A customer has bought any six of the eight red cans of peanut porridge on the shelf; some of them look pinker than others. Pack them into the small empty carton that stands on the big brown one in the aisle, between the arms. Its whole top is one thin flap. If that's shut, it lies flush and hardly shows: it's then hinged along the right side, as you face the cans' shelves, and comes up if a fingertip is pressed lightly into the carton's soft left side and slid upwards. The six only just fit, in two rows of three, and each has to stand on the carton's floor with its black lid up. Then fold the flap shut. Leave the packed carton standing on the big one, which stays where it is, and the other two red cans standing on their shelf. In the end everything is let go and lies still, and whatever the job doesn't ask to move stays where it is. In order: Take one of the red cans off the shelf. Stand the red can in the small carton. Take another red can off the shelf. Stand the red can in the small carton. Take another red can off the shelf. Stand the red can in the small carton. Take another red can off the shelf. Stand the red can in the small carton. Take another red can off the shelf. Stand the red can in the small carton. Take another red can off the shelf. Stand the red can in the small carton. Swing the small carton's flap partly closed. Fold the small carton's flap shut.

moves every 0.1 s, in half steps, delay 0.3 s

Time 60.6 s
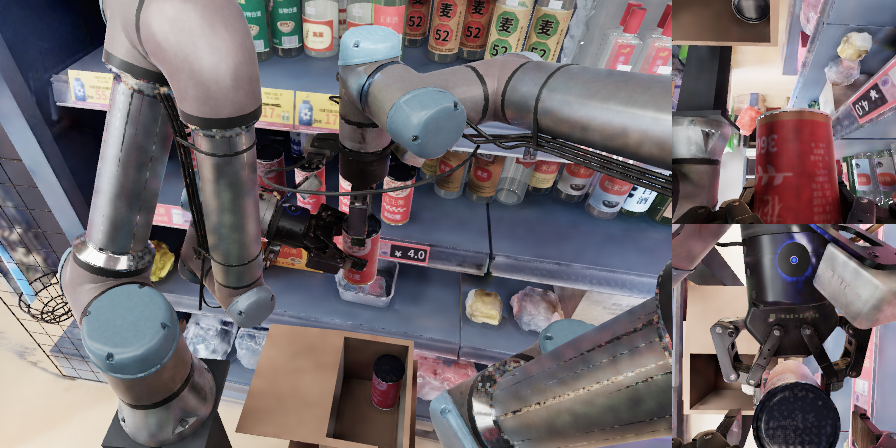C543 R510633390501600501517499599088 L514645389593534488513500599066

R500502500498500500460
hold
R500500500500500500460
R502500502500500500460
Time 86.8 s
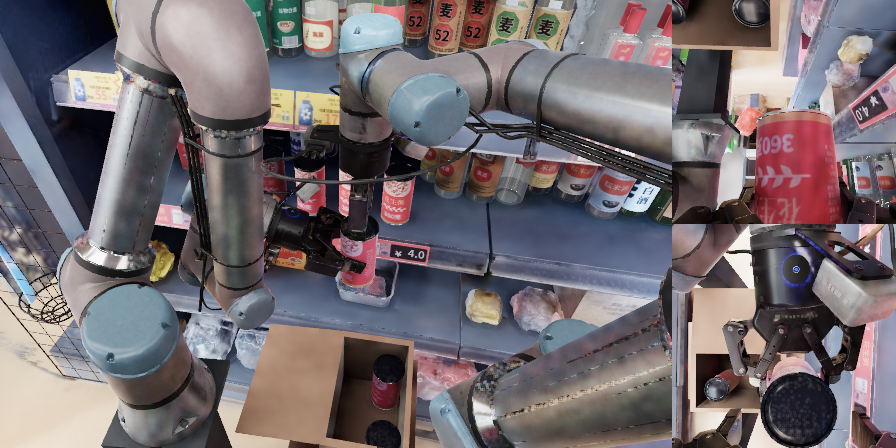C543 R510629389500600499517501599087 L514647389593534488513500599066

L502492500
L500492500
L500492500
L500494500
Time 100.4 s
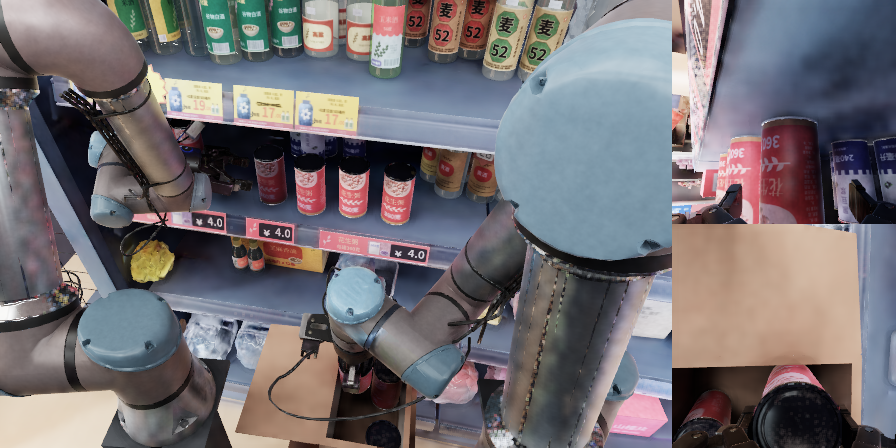C543 R509694362505597524516475596066 L454652457592534520479500598088

R503548512 L519506504
R503548512 L519506504
R503548512 L521506503
R503548512 L519504504
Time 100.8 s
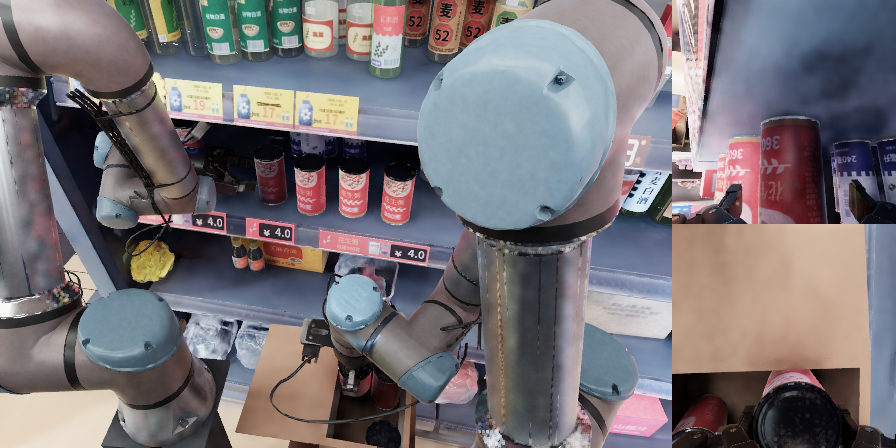C543 R509699364505597524516475596066 L456652457592534520479500598088

R503548512 L520504506
R501548514 L520504506
R501548514 L520506506
R501548514 L521506503
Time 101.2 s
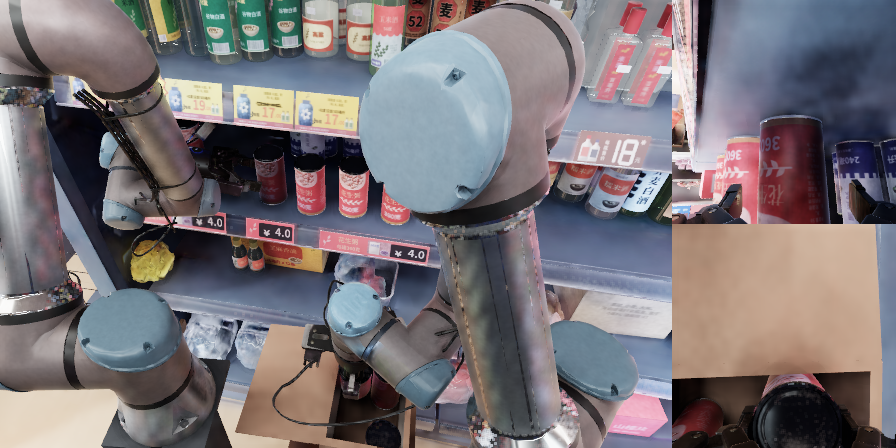C543 R509705365505597524516475596066 L459653458592534520479500598088

R501548514 L521506503
R501548512 L519506504
R501544512 L519504504
R500542510 L519504504
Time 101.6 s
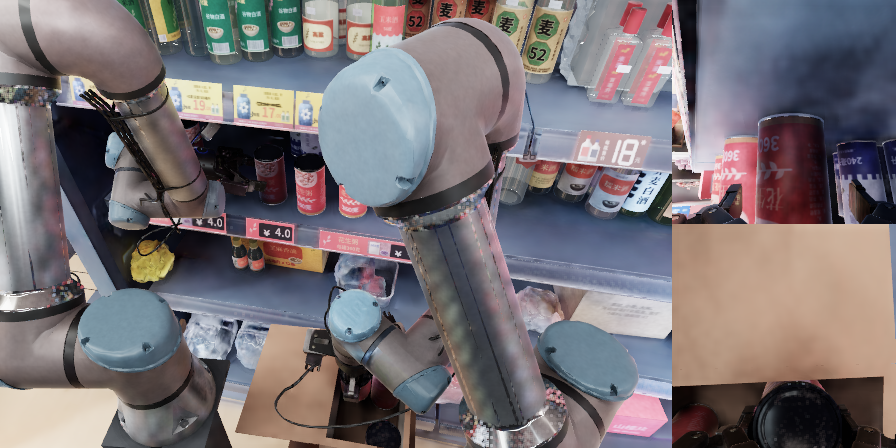C543 R509711366505597524516475596066 L461653459592534520479500598088

R500536510 L520504506
R502532508 L520504506
R501522506 L520506506
R501514504 L519506504
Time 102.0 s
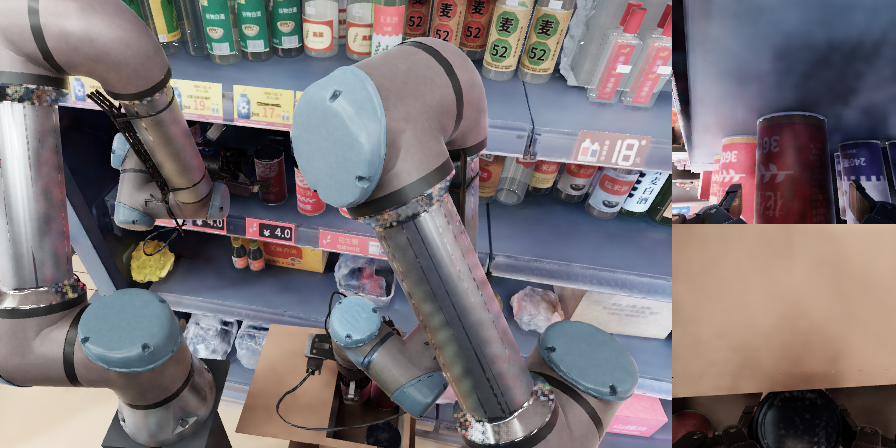C543 R509716368505597524516475596066 L464654459592534520479500598088

R501508504500500502514 L515504503
R498504502500500502511 L511504502
R498502502500500502511 L506502501500500500460
R500502500500502500511 L502502502500500500460
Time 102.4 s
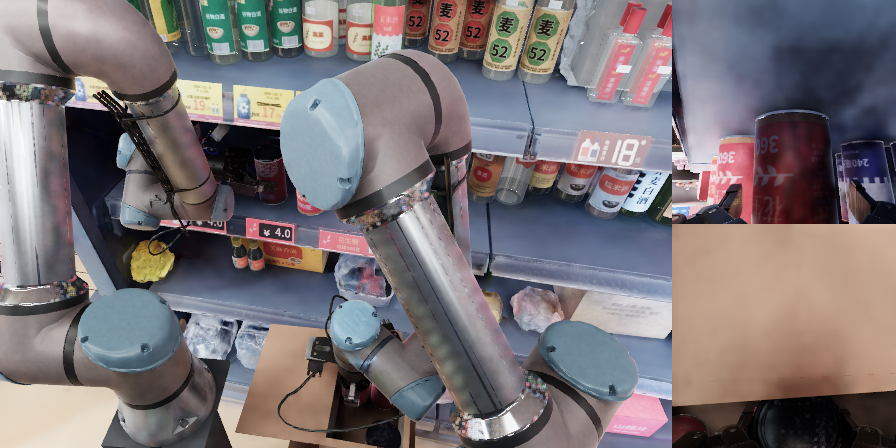C543 R510719368505597524516475596066 L466655460592534520479500598088

R500492498498502500510 L500500500500500500460
R501484494
R500476492 L500500500500500500460
R498470492 L500500500500500500460
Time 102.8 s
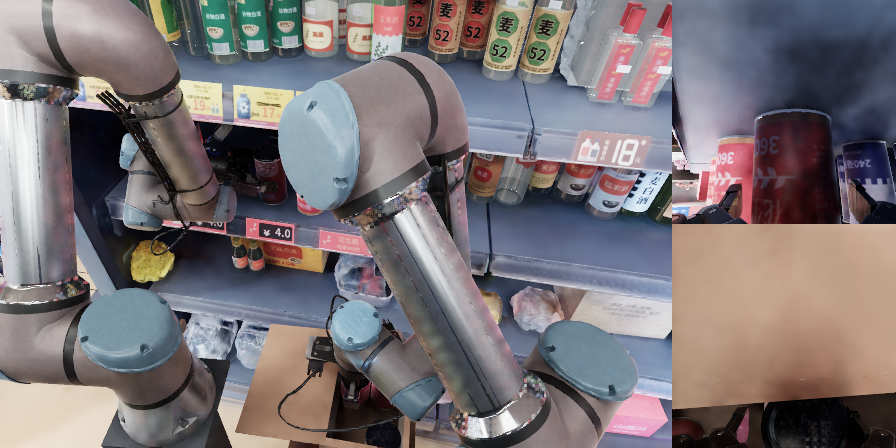C543 R509720369504597525516475595078 L467655460592534520479500598083

R498470492 L500500500500500500460
R498472492 L500500500500500500460
R499476494
R498472492 L500488500
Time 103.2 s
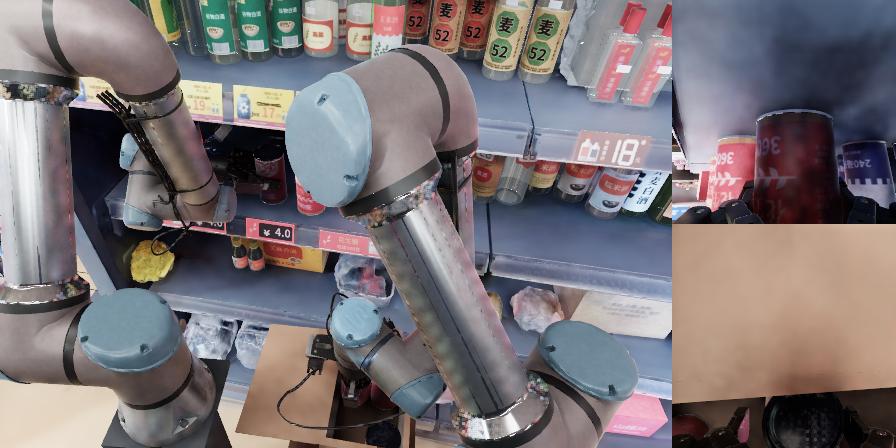C543 R509718368504597524517476596077 L467655460592534520479500598066

R498466490 L500476500
R499458488 L500464500
R499454488 L500454500
R500464490 L500464500
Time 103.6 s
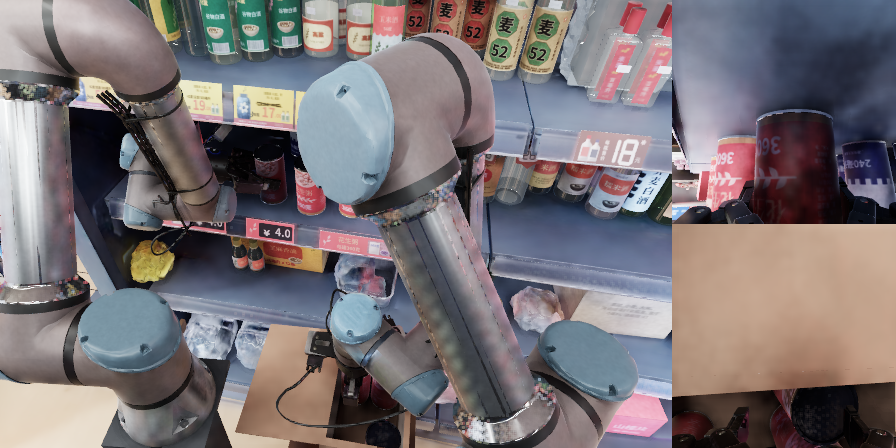C543 R509715368504597524517476596077 L467655460592534520479500598066

R500474492 L500474498
R499486496 L500484498
R500492498 L500490498
R500496498 L500494500
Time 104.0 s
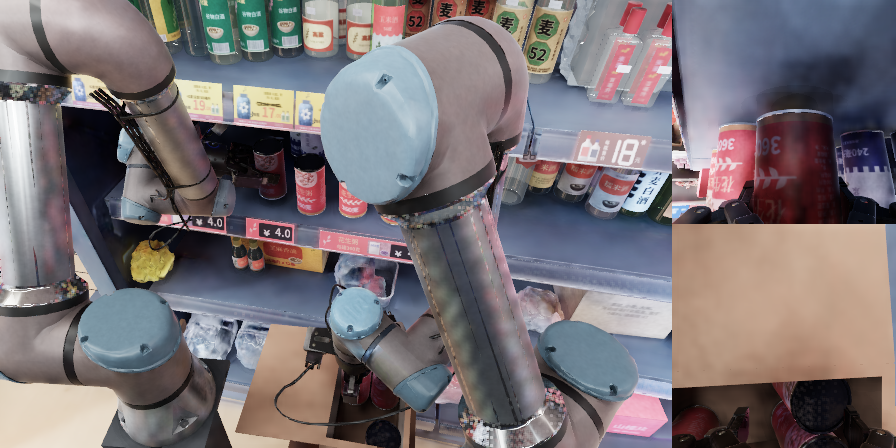C543 R509710367504597523517476596077 L467651460592535520479501598066

L500494500
L500496500
hold
hold
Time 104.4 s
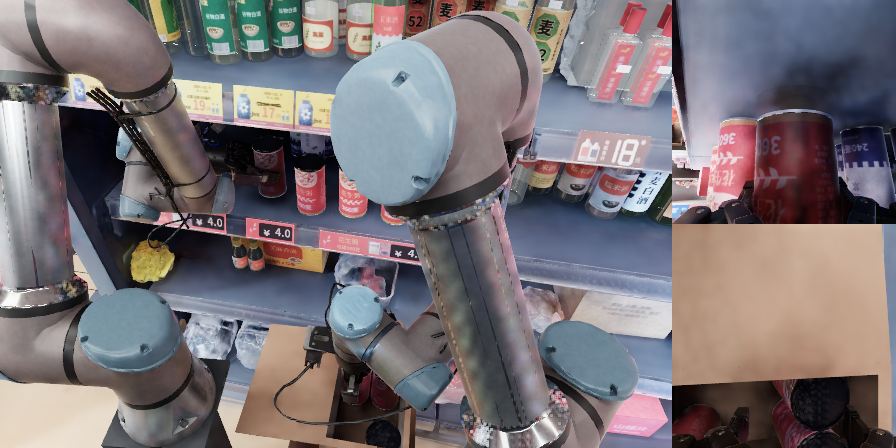C543 R509709366504597523517476596077 L467649460592535520479501598066

hold
hold
hold
R500488498 L500500490
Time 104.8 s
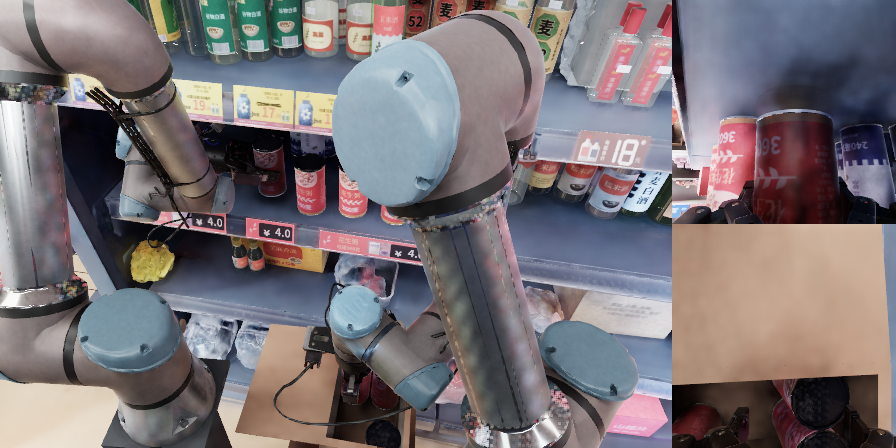C543 R509708366504597524517476596077 L467649460592534520479500598066

R499476496 L499498478500502500490
R499466494 L499498467
R499460494 L498496464500504500490
R499456496 L499496459
R500454498 L499496459500506500490
R500452502498498500511 L501498457
R501452506498498500511 L501498457
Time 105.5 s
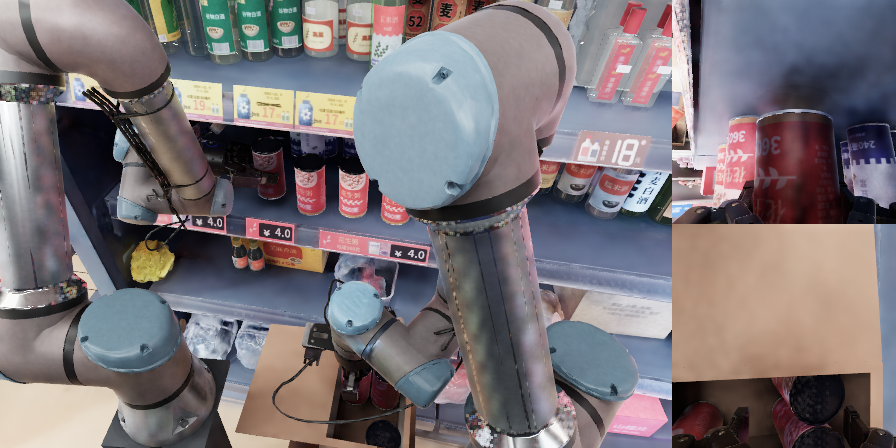C543 R509705365504597524517476596077 L467649457592534519480500598066

R500452510496498501511 L503500456500506500490
R501452512496500501511 L503500456
R501452512 L503500456
R501452512496500501500 L504500456500506500490
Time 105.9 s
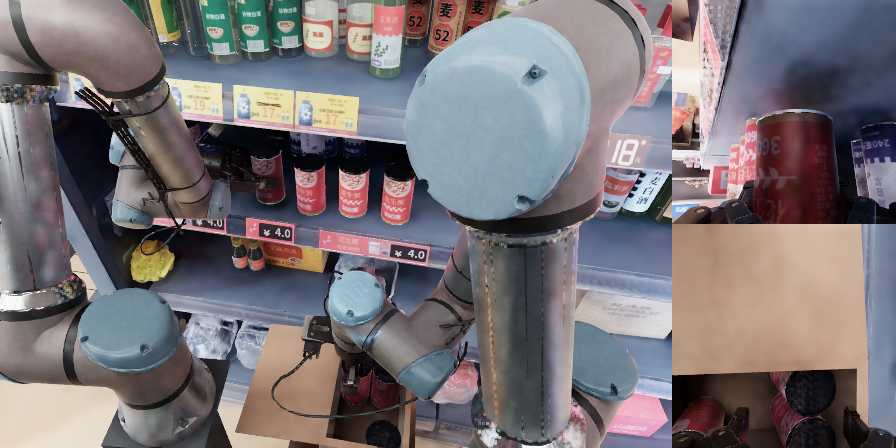C543 R509700365504597523517476596077 L467648452592534517481500598066

R501452512 L506500456
R499452515496500501500 L509500457500506500490
R499452515494500501500 L513500456500506500490
R499454515 L513500458
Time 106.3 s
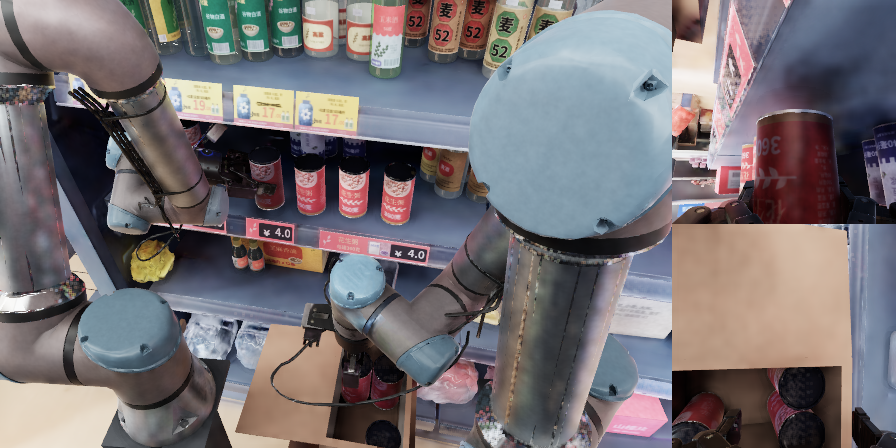C543 R509693367504598522517478596088 L467648446593534516483500599066

R499454515 L517502459500506500490
R502454516496500501500 L520500461
R502454516496500501500 L522502462500506500490
R502452516494500501500 L522500462
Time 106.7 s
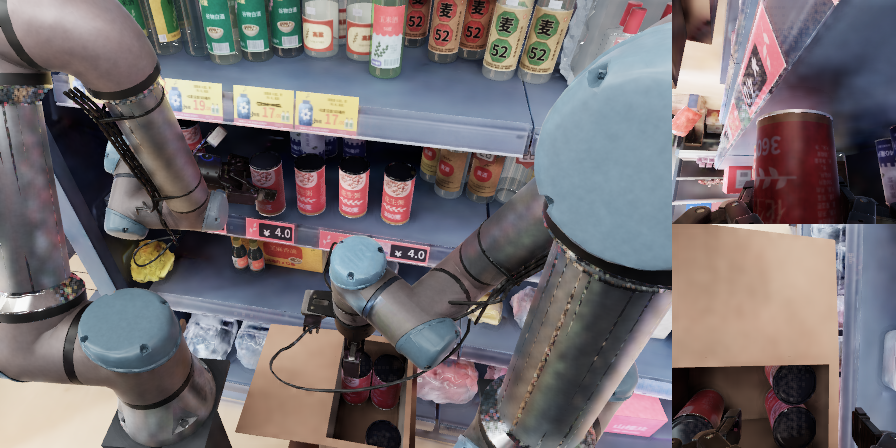C543 R509688368503598520517480596088 L468648441593534513486500599066

R500452516 L522502462500506500490
R500454516 L523500464
R500454516496500501500 L525502464500506500490
R500454516496500501500 L525502466
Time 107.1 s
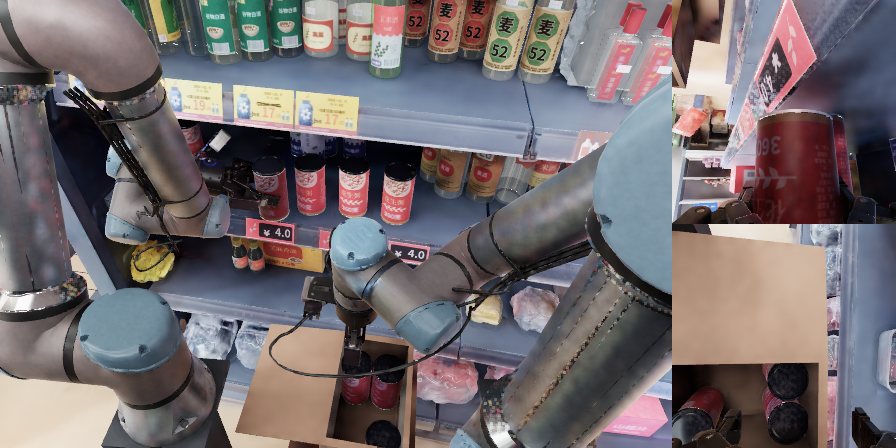C543 R509683370503598519517481597088 L470648437593534512488500599066

R500454516494500501500 L527502465498506500490
R500452516 L527502465
R502452518 L529502465
R502452518494500501500 L529502467500504500490
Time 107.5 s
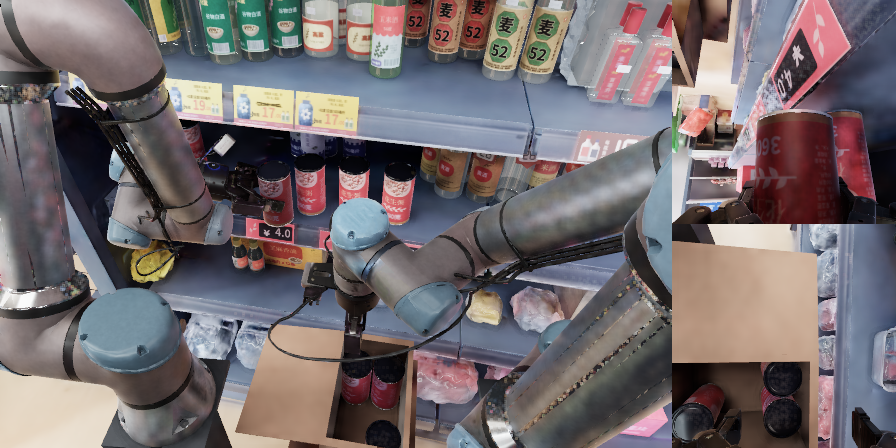C543 R509677372503599517517483597088 L473648433594534509490500599066

R502452518 L529502467500504500490
R500454516 L527504467500506500490
R500454516494500501500 L527504467
R500454516 L527504467
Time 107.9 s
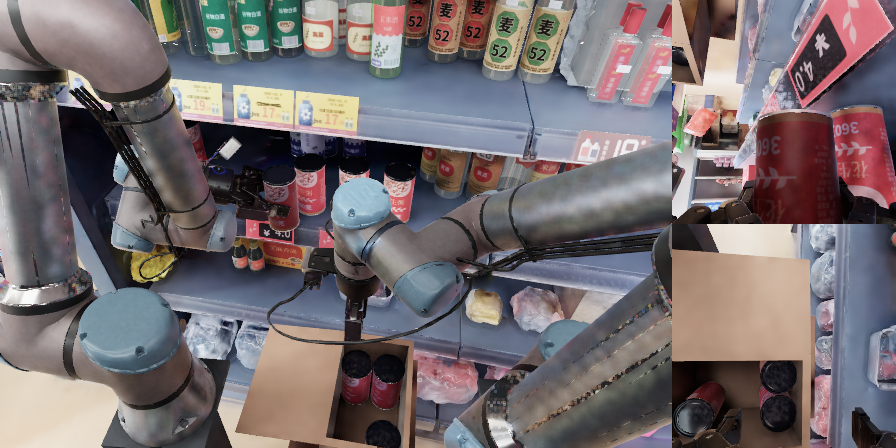C543 R509671374503599515517485597088 L477648428594534507492500600066

R500454516 L529504467498504500490
R500454518496500501500 L529504467498506500490
R502452518496500501500 L529502467
R502452518494500501500 L530502469
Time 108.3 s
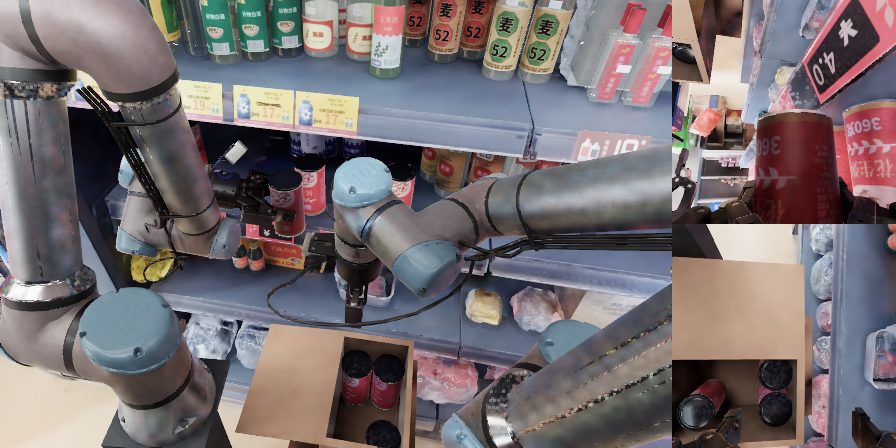C543 R509666376502599513517487598088 L480648424594534506494500600066

R502452518 L530504469500506502490
R500454516 L530504469
R500454516494500501500 L530504469
R500454516 L530504469500504500490
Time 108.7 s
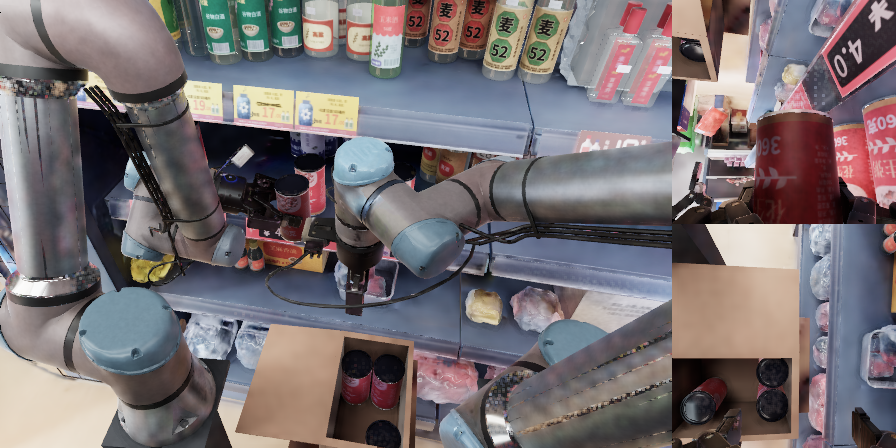C543 R510660378502599511517489598088 L484648420594534503496500600066

R500454516 L530504469498504500490
R500452518496500501500 L530504469498506500490
R500452518496500501500 L532504468
R502452518494500501500 L532504468
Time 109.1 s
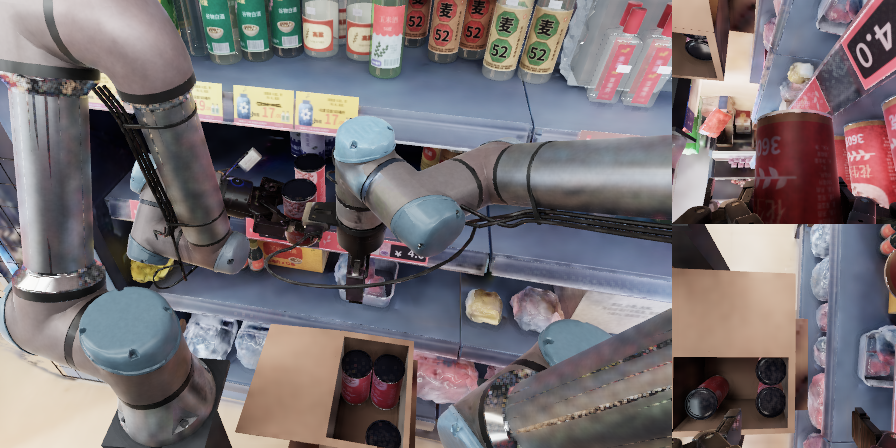C543 R510655380502600509517491598088 L487648417594534502498500600066

R502452518 L532502468500504500490
R502454516 L530502469
R500454516494500501500 L530502469500504500490
R500454516 L530504469500506500490
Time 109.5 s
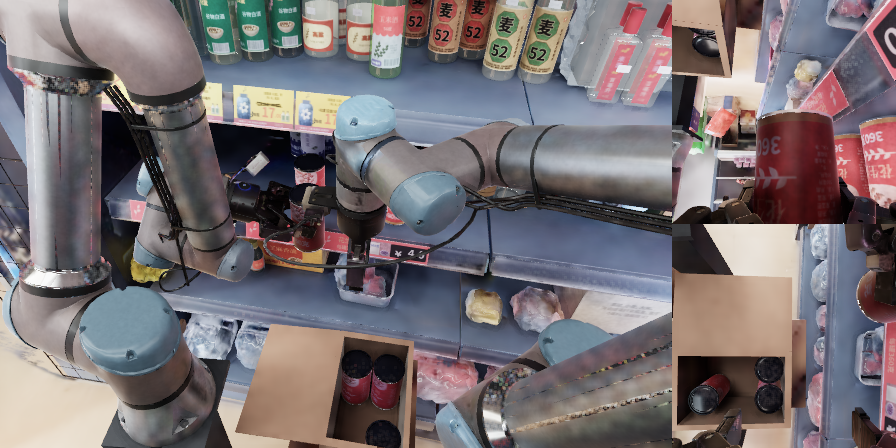C543 R510649382502600507517493598088 L491648413594534500500500600066

R500454518 L530504469
R500452518496500501500 L530504469
R502452518496500501500 L530504469498506500490
R502452518494500501500 L530504469
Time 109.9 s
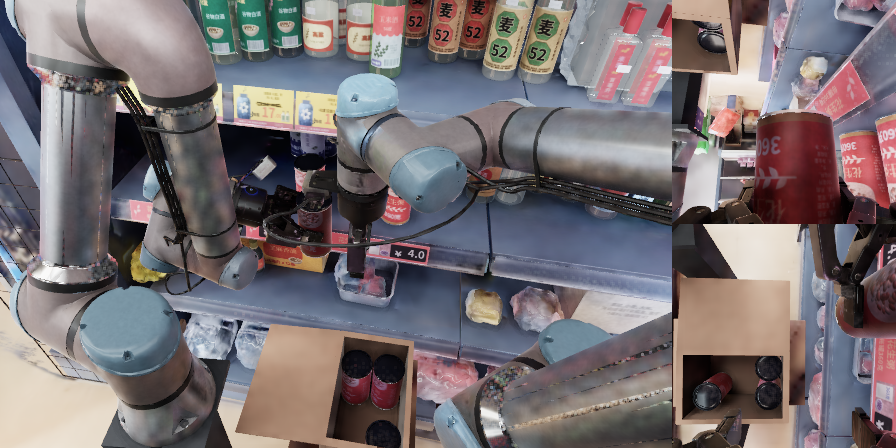C543 R510644384501600505517495598088 L494648409594534498502500600066

R502452518 L532504468
R500454516 L530502469498504500490
R500454516494502501500 L530502469500504500490
R500454516 L530502469500504500490
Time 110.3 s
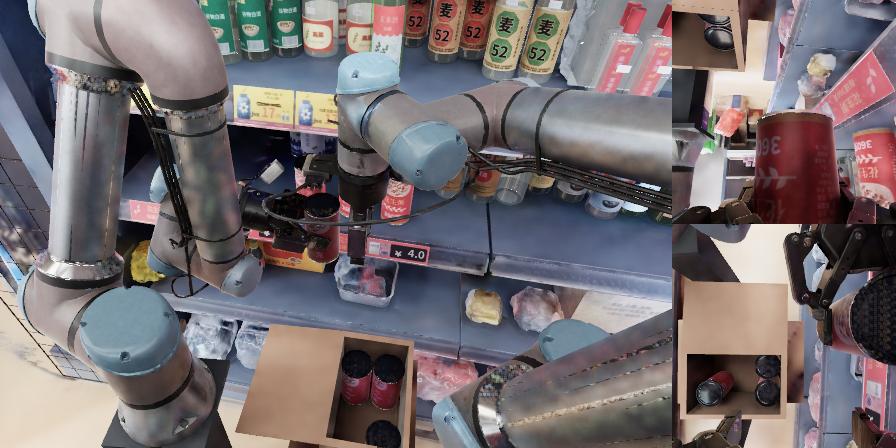C543 R510638386501600503517497599088 L498649405594534496505500600066

R501462514 L530504469500506500490
R501468512 L530504469
R500478510 L532504468
R499486506 L532504468500504502490
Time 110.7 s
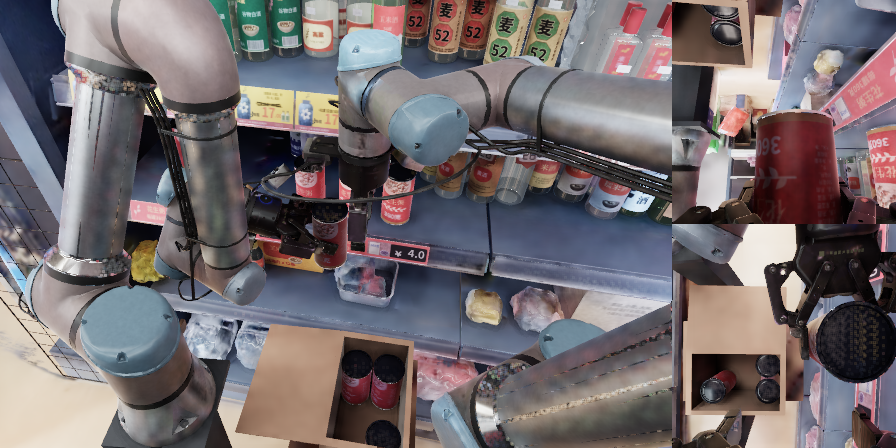C543 R510632388501600501517498599088 L502649402594534494506500600066

R499494504 L532504468498504502490
L530502471498506502490
L528502471
L525502474
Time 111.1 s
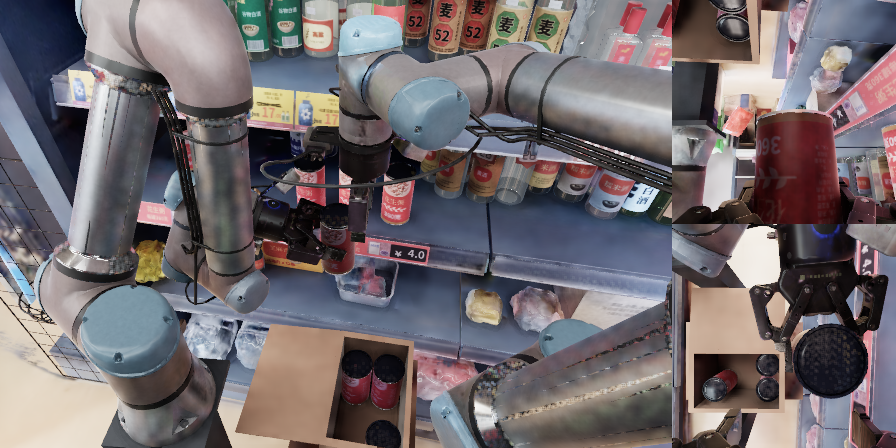C543 R510629389501600501517499598088 L506649398594534492508500600066

L521502477
L520502479500502500490
L518504482
L517502484500502500490
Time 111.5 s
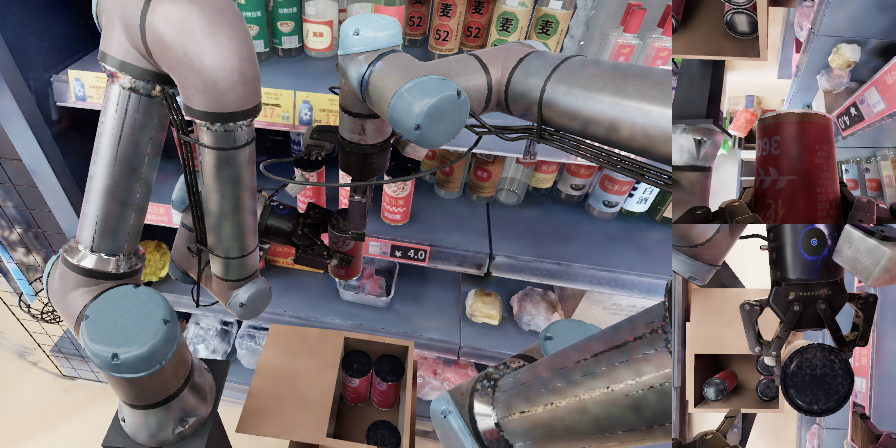C543 R510629389501600501517499598088 L509649394593535490510500599066

L515502484
L512502489
L510500490
L508500492500502500490
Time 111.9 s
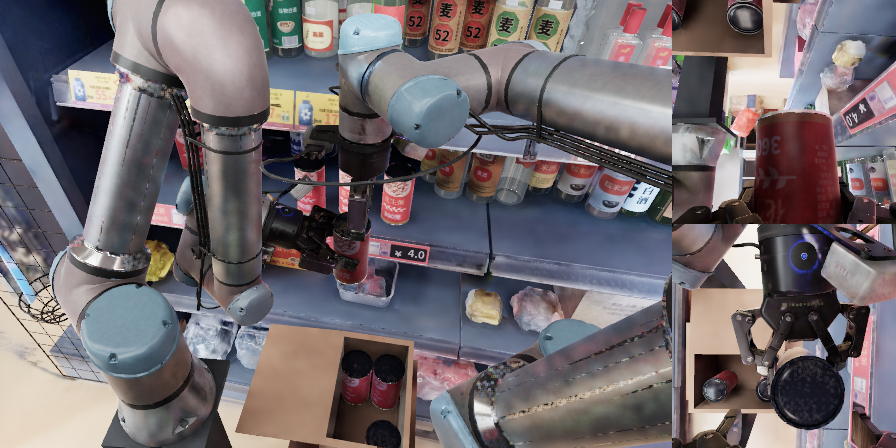C543 R510629389500600500517499598088 L511649392593534489511500599066

L508498492
L508496492
L508496492
L508496492
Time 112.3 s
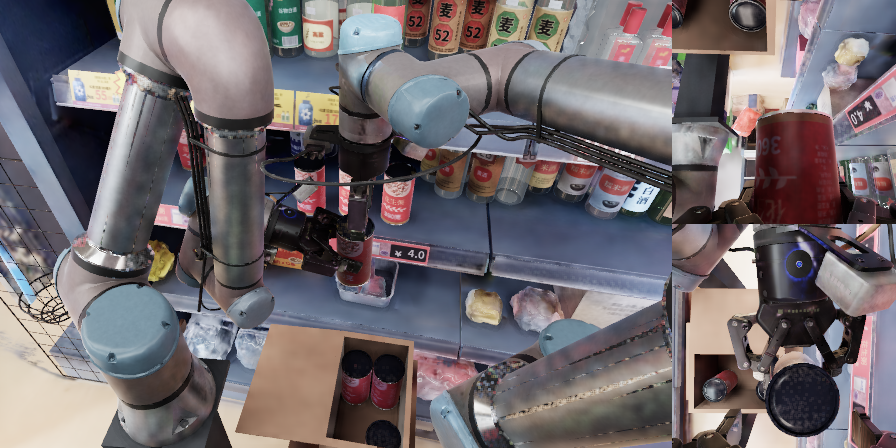C543 R510629389500600500517500598088 L513649391593534489512500599066

L507496494
L505496495
L503496497
L502494498
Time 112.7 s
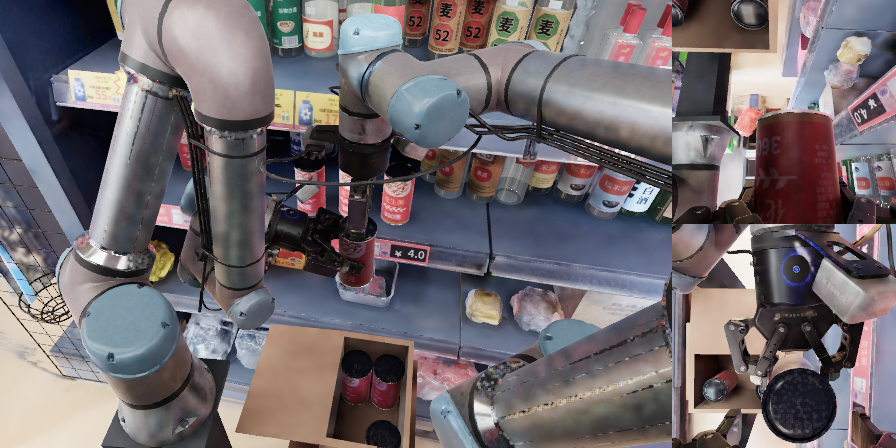C543 R510629389500600500517500598088 L513648390593534488513500599066

L502494500
L502494500
L502494500
L502494500
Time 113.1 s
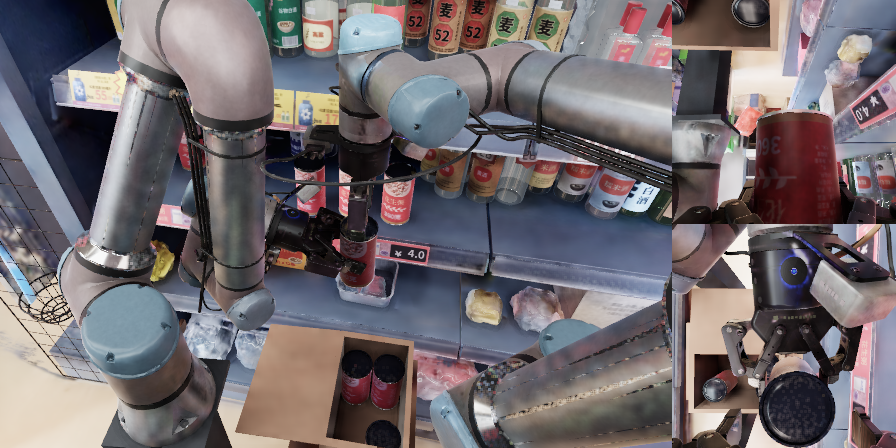C543 R510629389500600500517500598088 L514648389593534488513500599066

L502492500
L500492500
L500492500
L500494500
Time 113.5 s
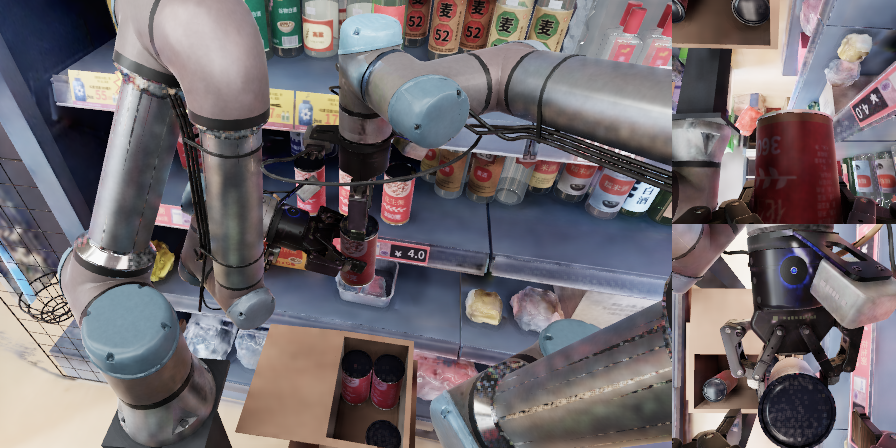C543 R510629389500600500517499598088 L514647389593534488513500599066

hold
hold
hold
hold
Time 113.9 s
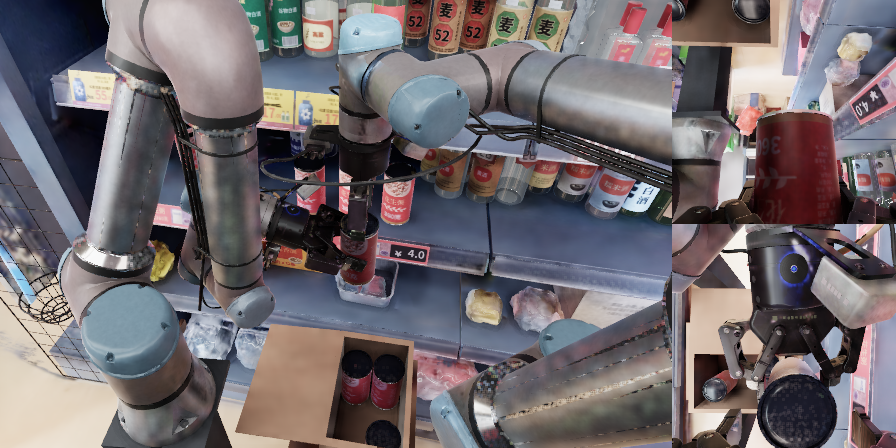C543 R510629389500600500517499598088 L514646389593534488513500599066

hold
R498508502
R497516505
R497524505
R497532505
R498528502
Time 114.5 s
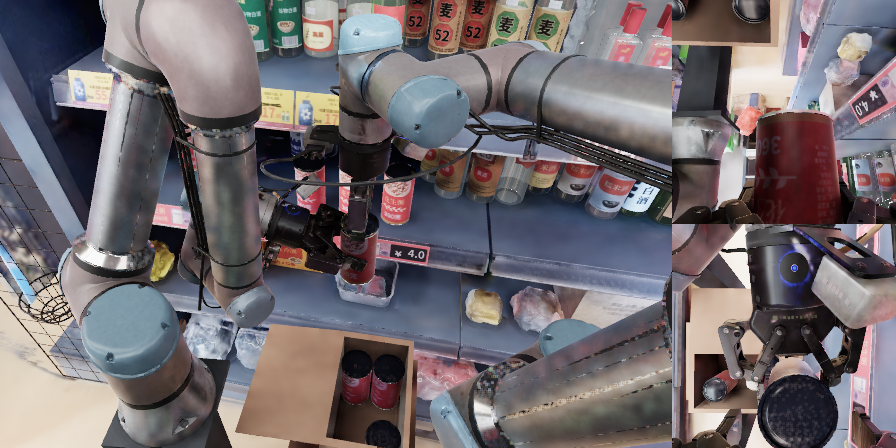C543 R510629389500600500517499598088 L514646389593534488512500599066

R498522502
R500514500
R500508500
R500504500498500500460
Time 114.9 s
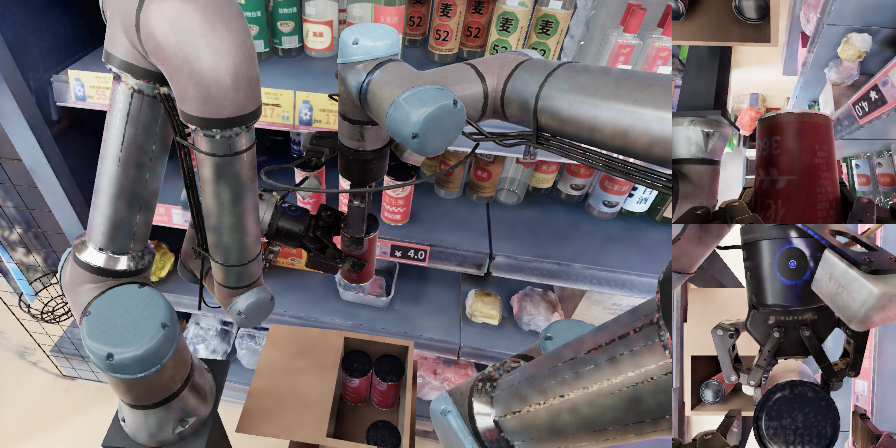C543 R510632390500600501517499598088 L514646389593534488512500599066

R500502500498500500460
R500500500498500500460
hold
R500500500500500500460
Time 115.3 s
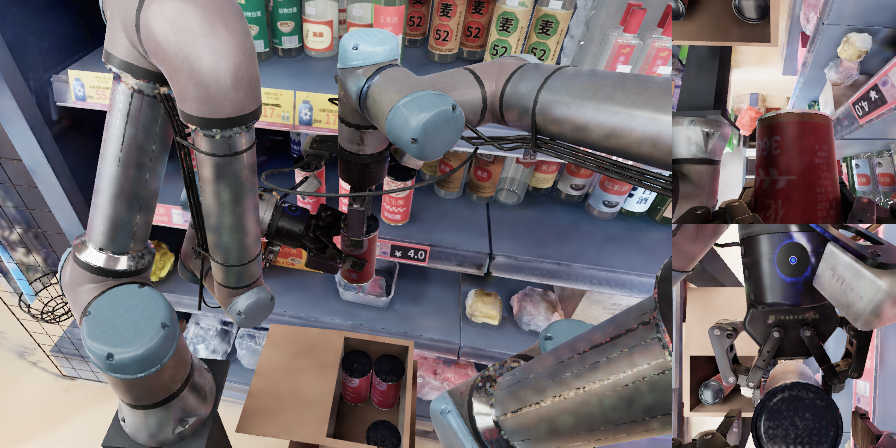C543 R510634390500600500517499598088 L514646389593534488512500599066

R500498502500500500460
R500498502500500500460 L500500500500502500522
R500498502500500500460 L500500500500502500522
L488498501500502500522
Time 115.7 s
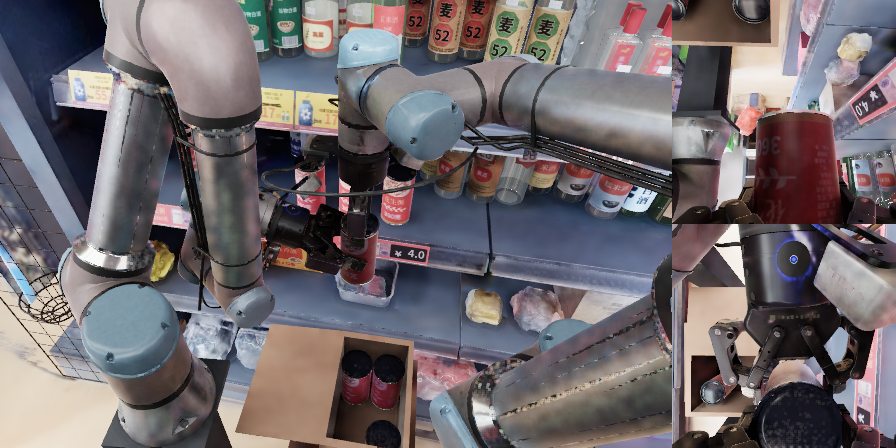C543 R510634390500600500517500598066 L514646389593534488512500599066

L478498503500502500522
R510498500 L466496504500500500522
R522500497 L458494505500500500507
R531502493 L454494506
